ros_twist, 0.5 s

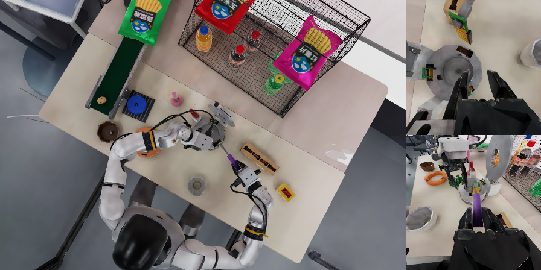R 321 -146 124, 37 78 -50, 91 -42 0, 16. L 332 -7 70, 4 -55 -83, -100 -7 0, 32. Camera 263 -42 1268, 8 4 -100, 47 -88 0

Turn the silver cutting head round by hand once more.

right_twist: {linear: {x: 0.005, y: 0.017, z: -0.008}, angular: {x: -0.01, y: -0.02, z: -0.01}}
right_gripper: {position: 0.000}
left_twist: {linear: {x: 0.000, y: 0.000, z: 0.000}, angular: {x: 0.00, y: 0.00, z: 0.00}}
left_gripper: {position: 0.033}
